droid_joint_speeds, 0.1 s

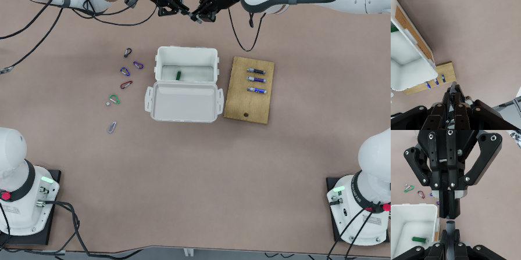R joints -13 53 61 -98 -7 154 -59, 562 10 214, -1 71 -71, 100 1 0, 12. L joints 4 31 -44 -105 -33 149 -73, 561 45 241, 1 -71 -71, 93 -26 27, 11. Camera -271 -11 1123, 41 1 -91, 3 -100 1

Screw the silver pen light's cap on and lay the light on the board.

[0.00, 0.00, 0.00, 0.00, -0.01, 0.00, 0.02, 1.00, -0.05, 0.08, 0.00, 0.04, 0.04, 0.06, -0.02, 1.00]
